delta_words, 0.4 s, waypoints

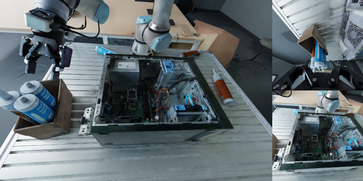R -261 263 235, -17 67 -72, 97 1 -23, 76. Camera 486, 8 80 60, 100 -10 0

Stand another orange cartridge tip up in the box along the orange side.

R right 130 up 74 near 10 tipaway 8 ccw 14 tipleft 10 open 1
